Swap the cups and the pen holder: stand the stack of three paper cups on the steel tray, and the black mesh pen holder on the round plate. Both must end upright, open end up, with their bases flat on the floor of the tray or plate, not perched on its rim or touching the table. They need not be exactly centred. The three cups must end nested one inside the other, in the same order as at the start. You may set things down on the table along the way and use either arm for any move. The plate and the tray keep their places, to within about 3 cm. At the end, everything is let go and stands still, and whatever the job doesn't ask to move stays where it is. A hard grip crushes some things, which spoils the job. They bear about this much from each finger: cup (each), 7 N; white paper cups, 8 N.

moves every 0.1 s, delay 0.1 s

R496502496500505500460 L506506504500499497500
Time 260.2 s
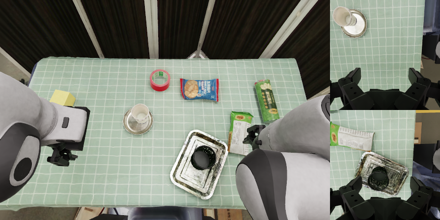C568 R563645269500600496495496400085e556557153 L439638281500600503495503400085e430557161

R492504492500510500460 L511511508501497493500
R487508488500514499460 L515520514502496490500
R485509487501516499466 L515524516502496488500
R484512489501517500475 L515526516502496488500
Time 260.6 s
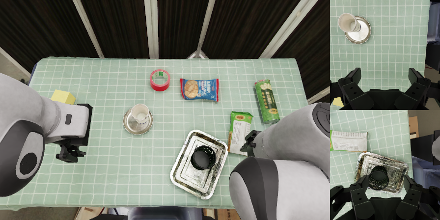C568 R559647265500600496478496402058e555558150 L443644285511599505500505400085e429556165

R485513491501517500484 L512526517502496488500
R487516494501517499494 L510525517502496488500
R487517497501517499500 L509526518502495487500
R489519499501517500500 L508527518502495487500
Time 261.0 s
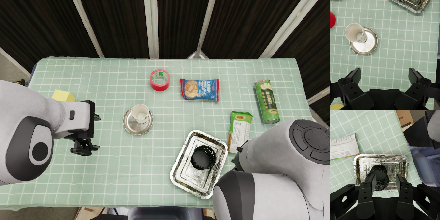C568 R553653262499600497454497411038e552560147 L448654291528596508508506400085e427552175

R490519502500517500500 L507527518503496488500
R493520506500517500500 L506527518503496488500
R493521509500517499500 L506526518502496487500
R496520510501517499500 L506527518502496487500
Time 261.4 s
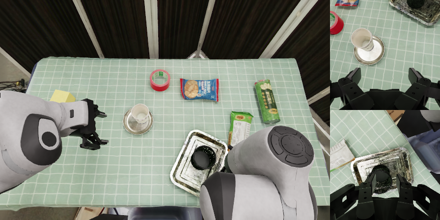C568 R549661263499600498432497427038e549558151 L451666298544589513516506402085e425550189

R497520510501517499500 L505526520503495488500
R499519512501517500500 L505527520503495488500
R500519513500517500500 L505527519502496488500
R500519514500517500500 L505526520502496488500
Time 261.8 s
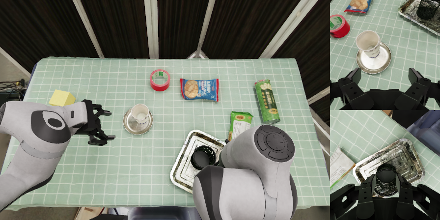C568 R549669267499600499415499447038e546555160 L453677305558579519524505403085e427550206

R501518514501517499500 L506525520503496488500
R500510508501510499500 L504515512502497493500
R501508507500508500500 L504514510502498494500
R501508508500511500500 L505511511502497492500
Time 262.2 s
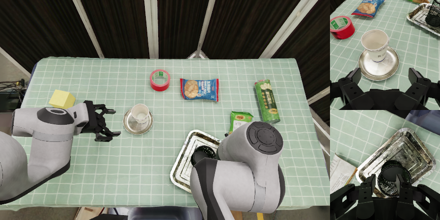C568 R549675271500600500406500465038e545552170 L455686311567570523530503405085e434553223

R502512510500510500500 L504517512502497492500
R501508506500505500500 L501513508501499496500
R501504505500504500500 L504504507501499497500
R502503505500505500500 L505504505501498496500
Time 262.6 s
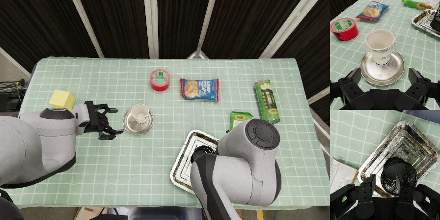C568 R550679274499600499403499477038e545551176 L457691314572564526533502406085e437556232

R502505505500505500500 L505509505501498496500
R502505504500505499500 L504509506501499497500
R501504504500504499500 L504505506501499497500
R500504504500503499500 L504504505501499497500
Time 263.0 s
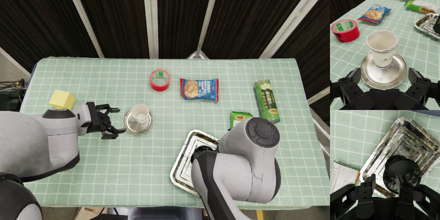C568 R551680275500600500401499484038e546550179 L458693316575560529535501406085e439559236

R502504504500504500500 L503506504501499497500
R502504503500503500500 L503506504
R501502502 L501503503
hold
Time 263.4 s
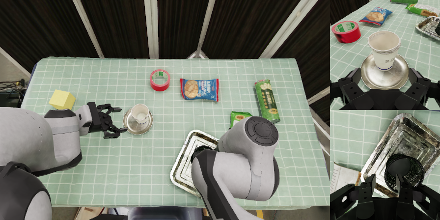C568 R552682276499600500401499489038e546550181 L460695317576557530536500407085e439560239

hold
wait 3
R499508502 L511506506
R499516503 L522512510
R499521503 L528519513
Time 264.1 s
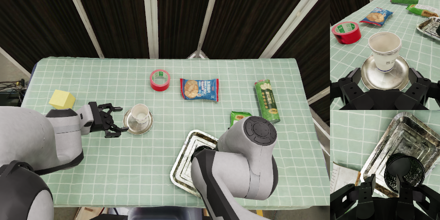C568 R551683277500600499401500489038e546550183 L462696319577557530536500407085e441561240

R501519501 L525520512
R500516500 L520516511
R500516500 L518515509
R500513500 L515512507
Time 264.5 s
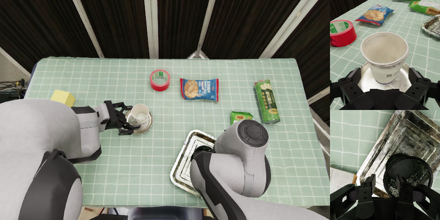C568 R551691277500600499401499489038e549549192 L473703323577557530536500407085e446566246

R501510500 L512510506
R501505500 L506506504
R500504500 L504504503
R501502500501500500462 L502503501500500500477
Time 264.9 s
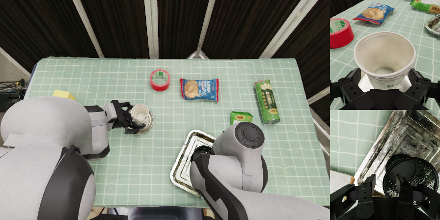C568 R551695277500600499401500489038e551549197 L477707325576557530536500407085e449569249

R500501500501500500462 L501502501500500500477
R500501499500500500466 L500501500500500500481
R500500499500500500475 L500500501500500500490
R500500499500500500484
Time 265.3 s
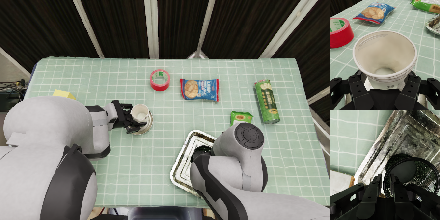C568 R551695277500600500401500489011e551550197 L478707325577557530536500407063e449570250

R500500499500500500494
R500495499 L500494500
R500490499 L500487500
R500481500 L500475499
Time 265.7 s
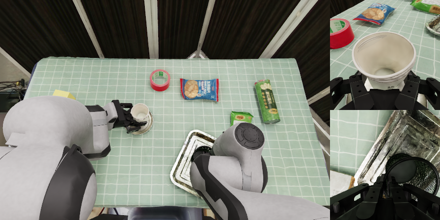C568 R551694277500600500401500489004e550549196 L478706325577557530536500407062e449569248

R500476500 L499469498
R500469500 L499460497
R499465499 L499456497
R499478499 L499472497
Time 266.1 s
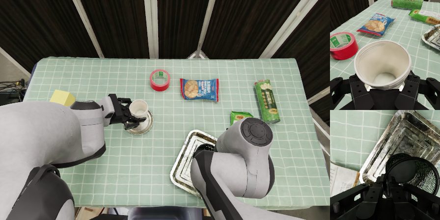C568 R552684277500600500401500489004e547549186 L478692325577556530537500407062e445562240

R499494499 L499493498
R500504500 L500508498
L501502501
R500498501 L501497501
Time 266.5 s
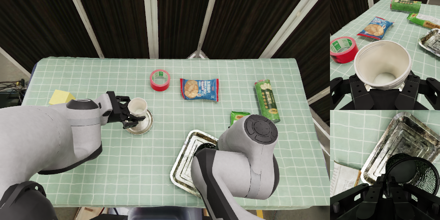C568 R551680277500600500401500489004e546550181 L477688325577557530536500407062e443559236

hold
hold
hold
hold
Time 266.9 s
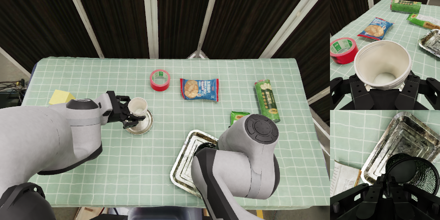C568 R551680277500600500401500489004e546550181 L478688325577557530536500407062e443559235

hold
R501499509500498500496 L500499495
R502497518500495500496 L501498489500502500500
R501497530500492500496 L504496479500503500500
R500497534499491500496 L506496474500504500500
R496497535499491499496 L510496473500504500500
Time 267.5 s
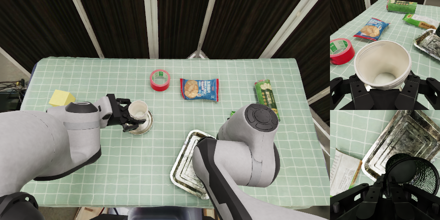C568 R551679285499600500402499480004e548549188 L479687319577557528534500406062e442557232

R494496534500490499496 L512497475500505501500
R489497533500490500496 L514498476500505501500
R487498532499491500496 L514498476500504500500
R485499531499491499496 L515499477500504500500
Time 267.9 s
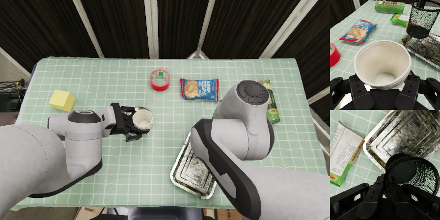C568 R548677299499600500406500466004e553550200 L484685309579557523528500404062e441554226

R483499530500490499496 L517499478500504500500
R480499528500490500496 L519500480500504500500
R479500527500491500496 L519500480500504500500
R478500527499491500496 L518500481500503500500
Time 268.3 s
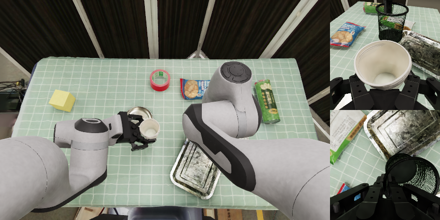C568 R540677311499600500412500452004e556552211 L491685300580557517521499402062e440553222

R477501525499490499496 L519500481501503500500
R475500524500490500496 L520501481501504500500
R474501523500491500496 L521501482500504500500
R474502520500491500496 L521501484500504500500
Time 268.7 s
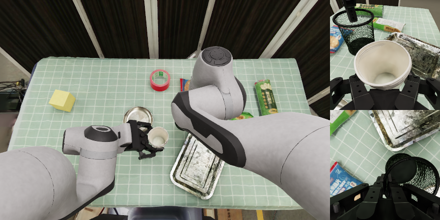C568 R530677321499600500420499440004e558556222 L499685291581557513516500401062e441552219

R472503520500491499496 L521501483500504501500
R471503519500491499496 L522502484500504501500
R471503517500490499496 L523502485501503500500
R470503516500490500496 L523503486501503500500
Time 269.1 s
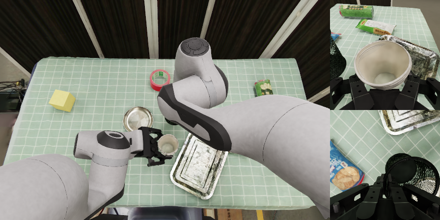C568 R518678329500600500430500429004e557561230 L508686284582557508510500400062e443552218

R471504514500491500496 L523505486500504500500
R469505512500491500496 L524505488500504500500
R468505511500491500496 L524505490500504500500
R468506508500491499496 L524506490500504500500
